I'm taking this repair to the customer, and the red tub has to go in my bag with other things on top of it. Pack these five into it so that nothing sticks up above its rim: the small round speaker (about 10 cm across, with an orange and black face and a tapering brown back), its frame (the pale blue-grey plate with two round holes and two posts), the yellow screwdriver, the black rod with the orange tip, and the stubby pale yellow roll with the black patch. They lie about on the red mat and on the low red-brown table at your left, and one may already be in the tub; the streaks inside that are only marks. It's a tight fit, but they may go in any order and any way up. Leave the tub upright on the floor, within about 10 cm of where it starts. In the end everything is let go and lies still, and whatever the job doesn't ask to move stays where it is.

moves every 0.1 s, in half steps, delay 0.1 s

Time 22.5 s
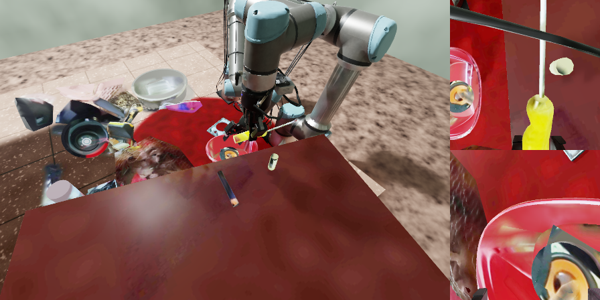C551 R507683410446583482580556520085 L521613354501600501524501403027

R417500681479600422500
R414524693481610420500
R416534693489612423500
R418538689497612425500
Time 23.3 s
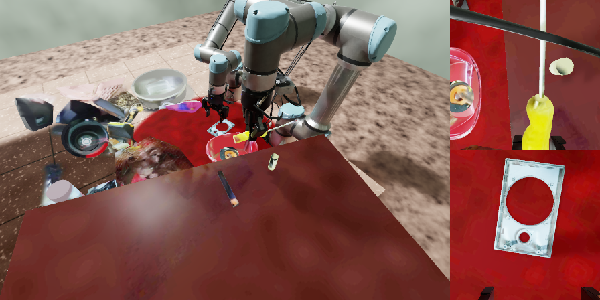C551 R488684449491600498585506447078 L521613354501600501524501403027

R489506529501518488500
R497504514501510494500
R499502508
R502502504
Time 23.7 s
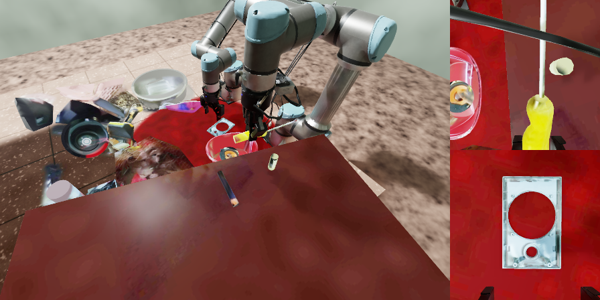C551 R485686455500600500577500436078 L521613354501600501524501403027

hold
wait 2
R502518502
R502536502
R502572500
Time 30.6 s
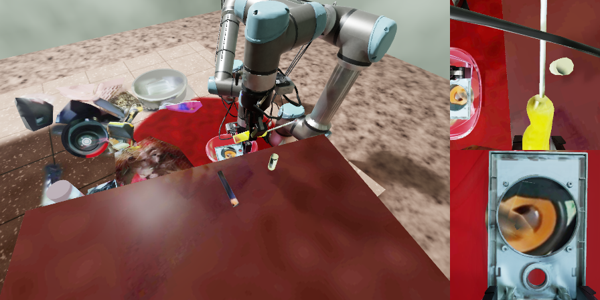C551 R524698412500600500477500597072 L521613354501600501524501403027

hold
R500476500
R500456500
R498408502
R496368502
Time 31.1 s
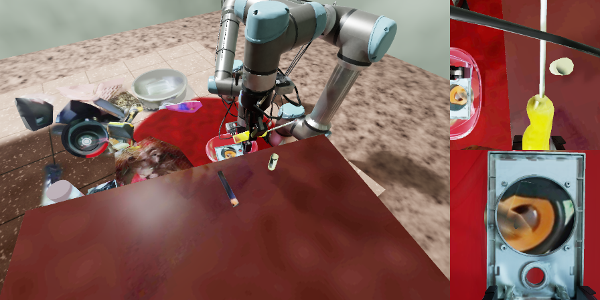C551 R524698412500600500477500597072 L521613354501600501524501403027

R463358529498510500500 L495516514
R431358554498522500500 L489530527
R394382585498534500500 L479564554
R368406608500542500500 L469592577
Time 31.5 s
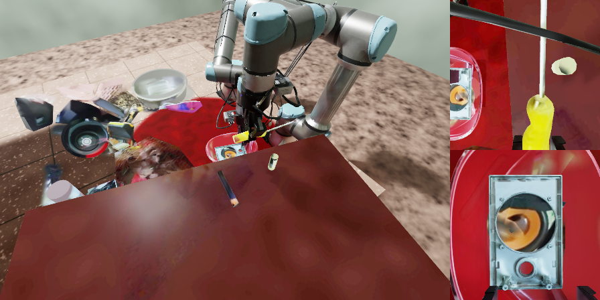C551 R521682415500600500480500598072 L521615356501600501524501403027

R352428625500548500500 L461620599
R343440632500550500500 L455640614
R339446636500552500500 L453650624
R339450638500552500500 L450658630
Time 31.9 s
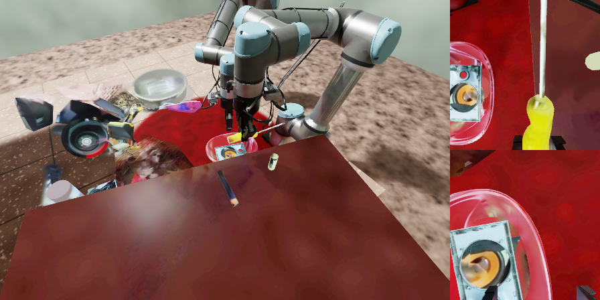C551 R503672428500600500499500600072 L516627366501600501524501403027

R337450638500552500500 L450660634
R337452640500552500500 L450662634498500502490
R337452640500552500500 L449662636
R339452640500552500500 L449662636
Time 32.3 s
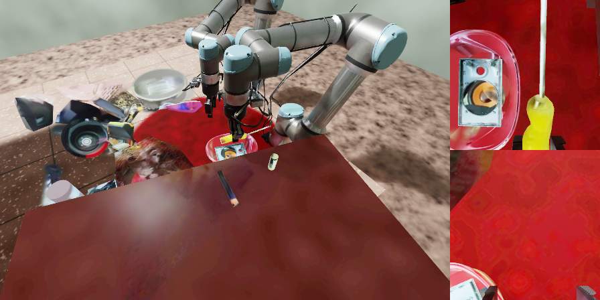C551 R483666444500600500521500598072 L510646382501600501524501403027

R339452640500552500500 L452656630
R339452640500554500500 L455650624
R339452640500554500500 L462626605
R337450638500554500500 L470604586
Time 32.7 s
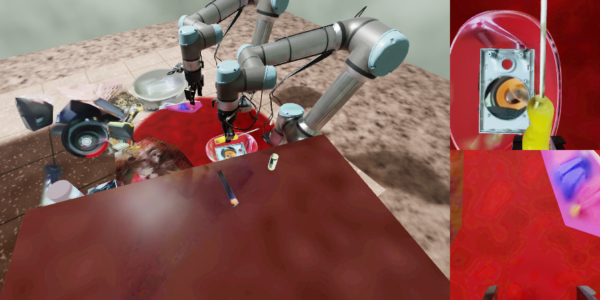C551 R464661461500600500542500591072 L504665398500600500523500403027

R335448638500552500500 L481570558
R335448638500552500500 L489544535
R335448640500552502500 L494524520
R335450640500552500500 L497512508
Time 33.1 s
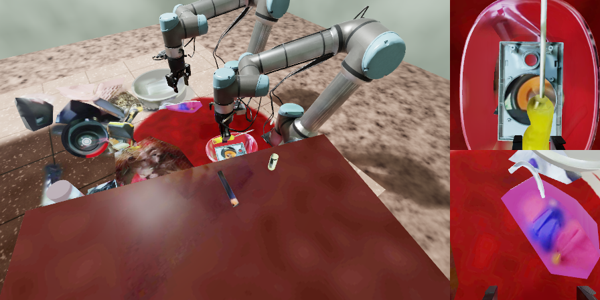C551 R444655477501600500561500579072 L501675406500600500523500403027

R335450640500552500500 L500506504
R335450640500552500500 L500504502
R341452634500552500500
R347454631500550500500
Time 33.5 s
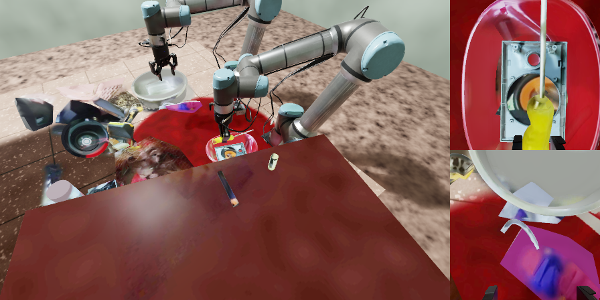C551 R424649493501600500577500564072 L501676407500600500523500403027

R373460611500542502500
R395466591500534502500
R430476562500522502500
R456484538500514500500
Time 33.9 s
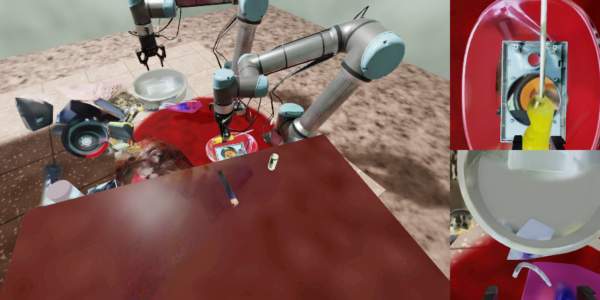C551 R408645507500600500587500549072 L501676407500600500523500403027

R476490522500508500500
R489494511
R495496506
R498496502
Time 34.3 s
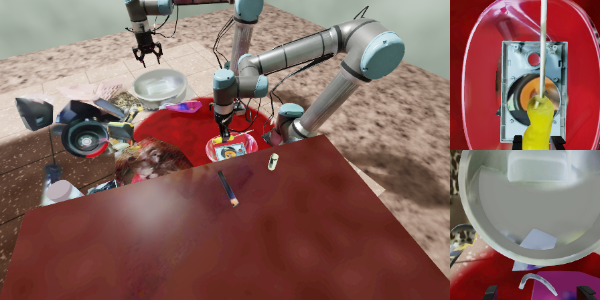C551 R404644510500600500589500545072 L501676407500600500524500403027

R498496502
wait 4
L498520496
L497540494500502500490
L497574492
L497602492
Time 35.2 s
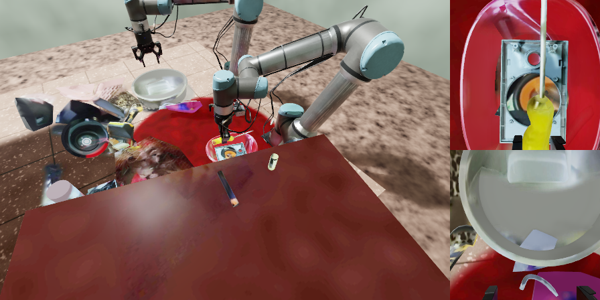C551 R403643511500600500589500545072 L500678406500600500523500403027

L497606494
L498600496
L500584498
L500570498
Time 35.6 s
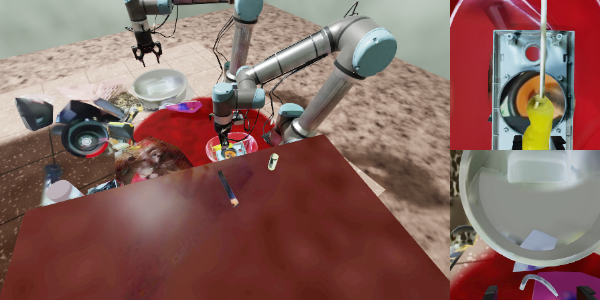C551 R403643511500600500589500545072 L500690406500600500523500403027

L502550500
L502532500
L500518500500502500514
L500508500500502500511
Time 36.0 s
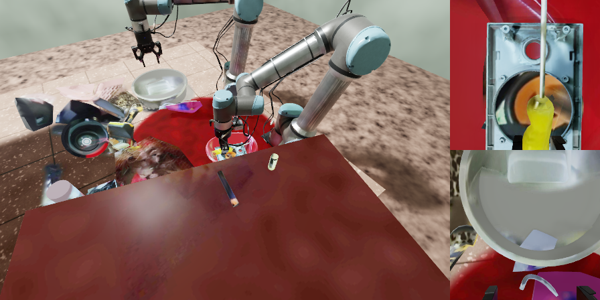C551 R403643511500600500589500545072 L500696406500600500523500403027

L500504500500500500511
L500502500500500500511
L500500500500500500507
hold
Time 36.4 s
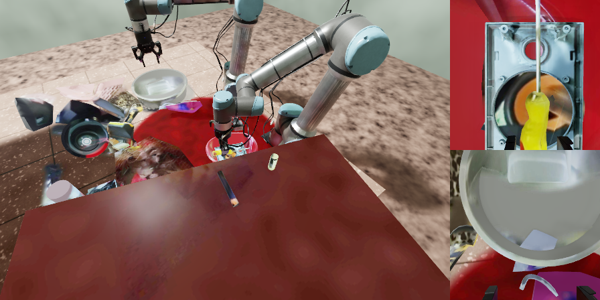C551 R403643511500600500589500545072 L500697406500600500522500403038

hold
L500480500
L500458500
L500412498500498500500
L499374494
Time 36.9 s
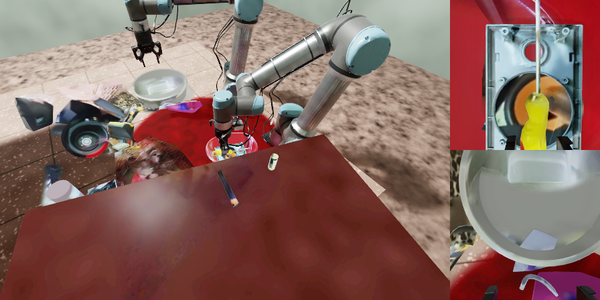C551 R403643511500600500589500545072 L500695406500600500522500403038

L499346468500476500513
L499328444500456500514
L500328408500428500513
L501332382500408500513
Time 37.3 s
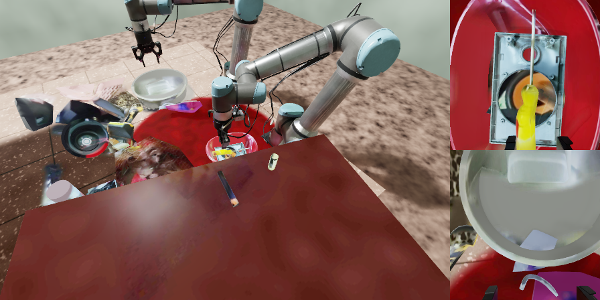C551 R404643511500600500589500545072 L500679403500600500530500405044

L503338362500392500500
L504344350500384500500
L502348344500378500500
L502350342500376500500
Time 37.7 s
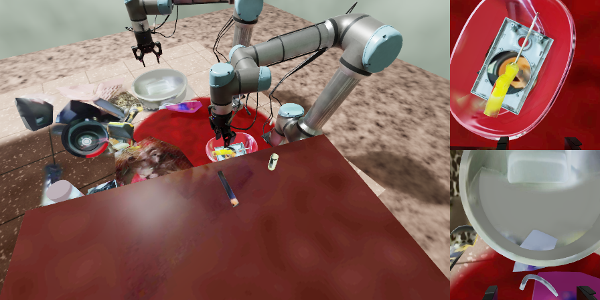C551 R404643511500600500589500545072 L499661390500600500561500421052

L503350340500376502500
L503350340500376502500
L503352340500376502500
L503352340500376500500
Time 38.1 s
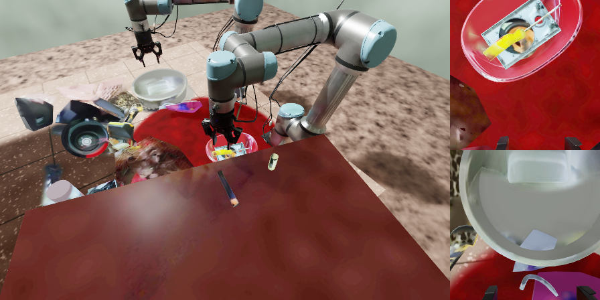C551 R404643511500600500589500545072 L499641368500600500595500468052

L502362342500380500500
L502374344500384500500
L502408364500402500500
L501438382500418500500
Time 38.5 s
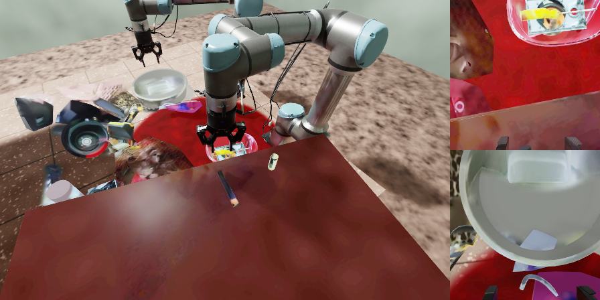C551 R404643511500600500589500545072 L499624350500600500598500518052

L501466418500446500500
L501482448500466500500
L501492472500482500500
L501496486500490500500
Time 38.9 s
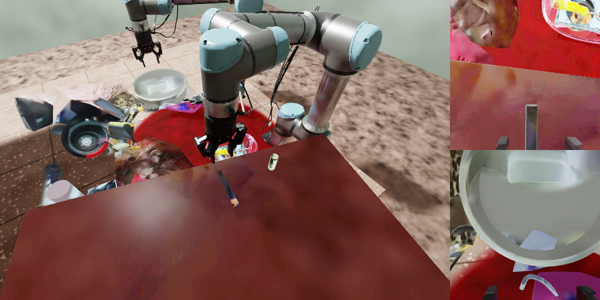C551 R404643511500600500589500545072 L499619339500600500591500542052

L501498492
L500498496
hold
hold
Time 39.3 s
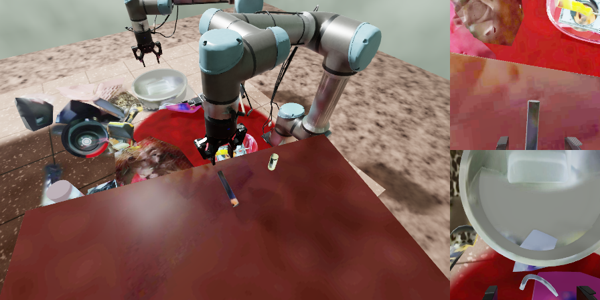C551 R404643511500600500589500545072 L499619337500600500589500546052

hold
L500524500500502500500
L502546500500506500500
L504592502500510500500
L506628505500514500500
L506636505500512500500
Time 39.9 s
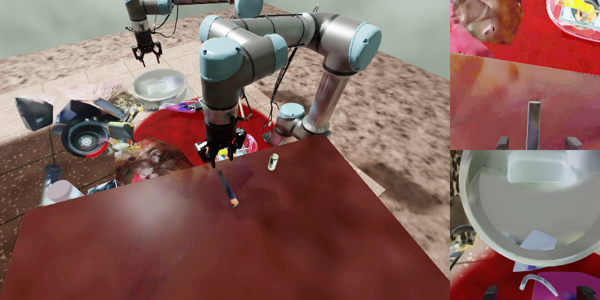C551 R404643511500600500589500545072 L499624337500600500590500544052

L506636503500508500500
L506614503
L504596502
L504564502500502502460
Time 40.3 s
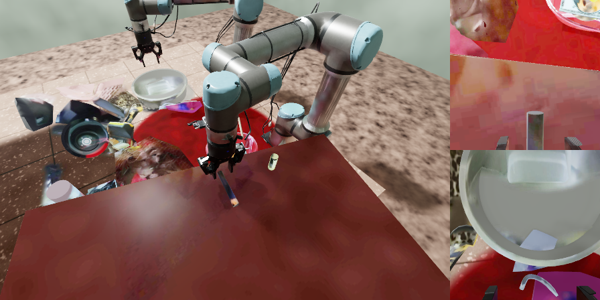C551 R404643511500600500589500545072 L500639337500600500591500541052

L502538502500502502460
L502520502500500502460
L500508502
L500504502500500500462
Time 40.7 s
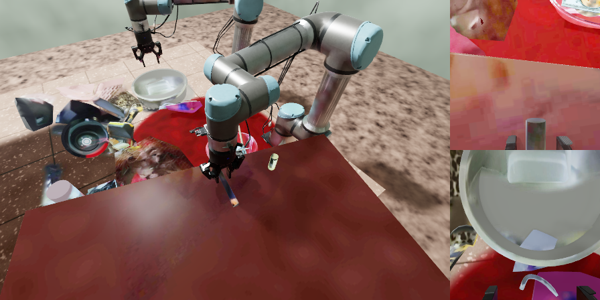C551 R404643511500600500589500545072 L500645337500600500591500541031

L500502502500500500476
L502500502500500500482
L502500502500500500482
L502480502500500500482
L502462502
L505422514500508500490
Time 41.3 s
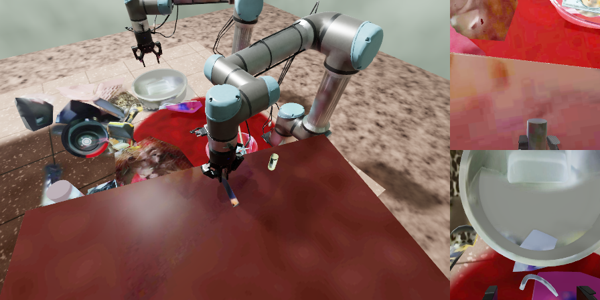C551 R404643511500600500589500545072 L500645338500600500591500541018

L508388527500516500490
L519392574500540500490
L532404615500562500490
L542436652500582500490
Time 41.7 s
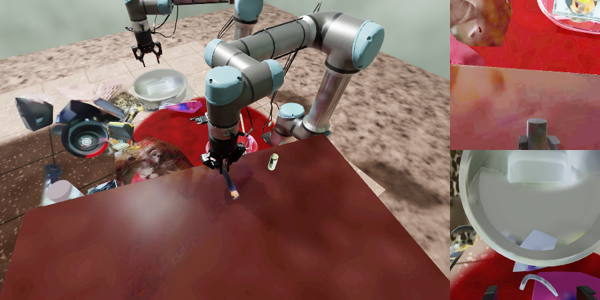C551 R404643511500600500589500545072 L501635341500600500594500535018

L550464677500594500490
L555498690500606500490
L557524694500612500490
L553560686500620500490
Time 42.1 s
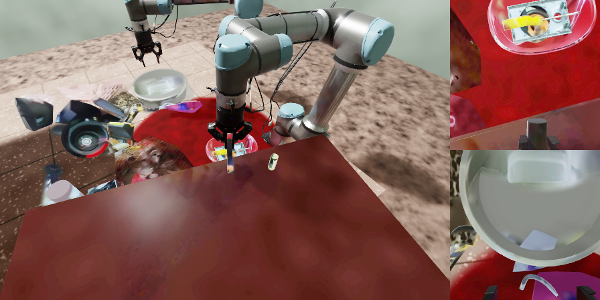C551 R404643511500600500589500545072 L506629361500600500600500498018

L550588675500624500490
L544622651500622500490
L538648630500620500490
L534668610500616500490
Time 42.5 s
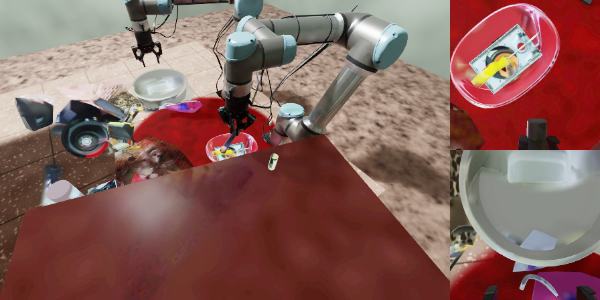C551 R404643511500600500589500545072 L512638382500600500587500450018

L529682595500614500490
L526682585500606500490
L523678576500602500490
L518650562500584500490
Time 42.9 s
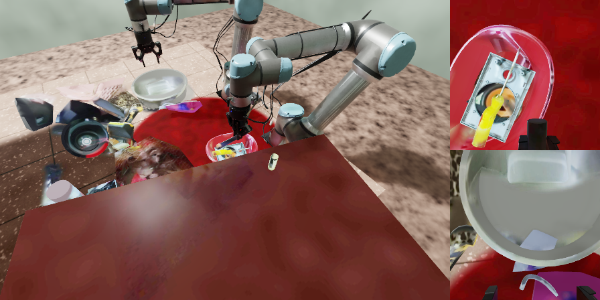C551 R404643511500600500589500545072 L516659394501600500555500416018

L516622550500568502490
L511582533500546502490
L508552521500528500490
L505528511500516500490
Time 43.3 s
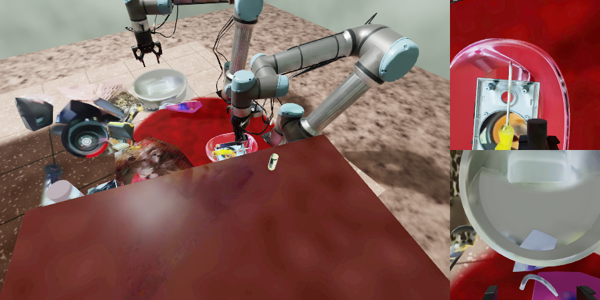C551 R404643511500600500589500545072 L517674400500600500527500404018

L503514506500508500490
L502508502
L502504502
hold
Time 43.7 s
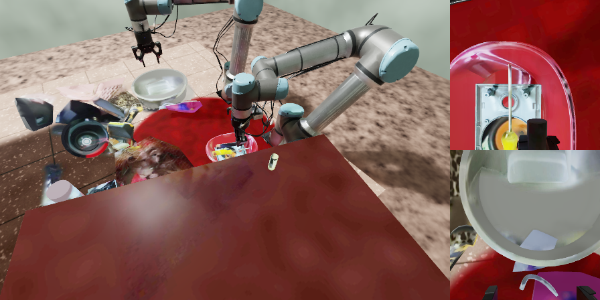C551 R404643511500600500589500545072 L518676401500600500523500403018

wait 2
L500522502
L498542502
L498576502
L498604500
L500606500
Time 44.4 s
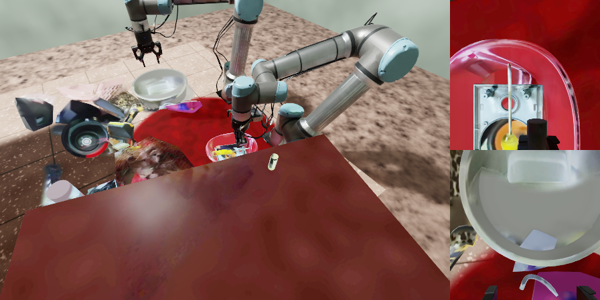C551 R404643511500600500589500545072 L518681401500600500523500403018

L500600500
L502584500
L502572500
L502550500
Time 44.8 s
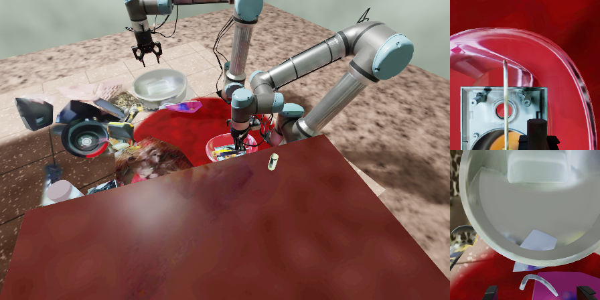C551 R404643511500600500589500545072 L517692401500600500522500403018

L500532500
L500518500500502500514
L500508500500502500510
L500504500500502500510
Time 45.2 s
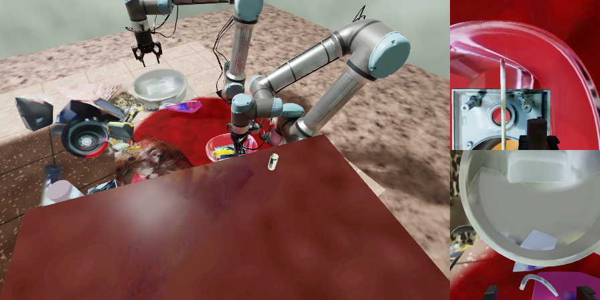C551 R404643511500600500589500545072 L517697401500600500522500403018

L500502500500502500510
hold
hold
hold
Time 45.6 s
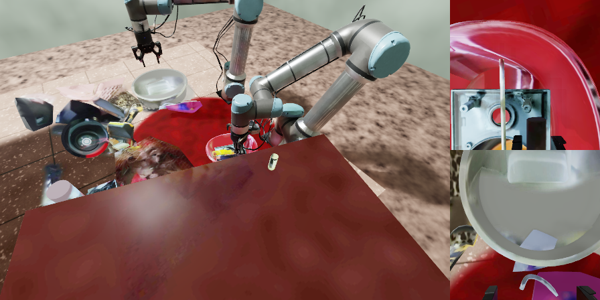C551 R404643511500600500589500545072 L517698401500600500522500402028

hold
L502480500
L502458500
L502412498498502498500
L500372496
L507340472483522484532
L514320453469540471532
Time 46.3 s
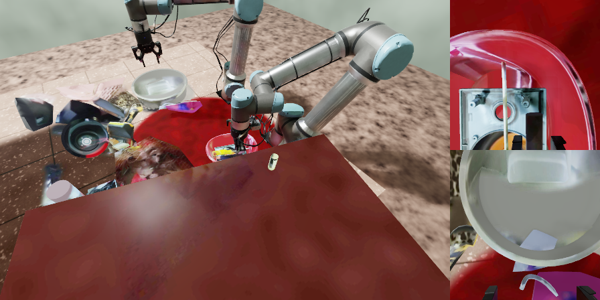C551 R404643511500600500589500545072 L518689401501600500521499402028

L525318426454564450532
L531320406444580433532
L536326393443590417518
L534330387442594404500
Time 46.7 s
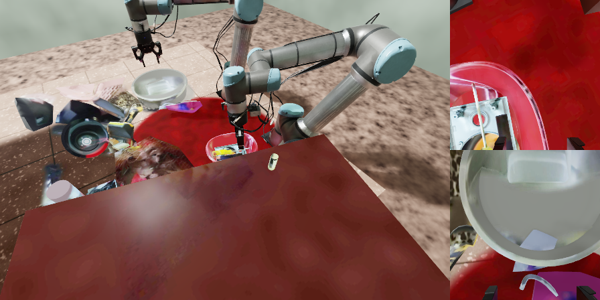C551 R404643511500600500589500545072 L520669393517597481497482402058

L535330383450590393500
L533330382454586383500
L530336386461576380500
L526342392467568378500
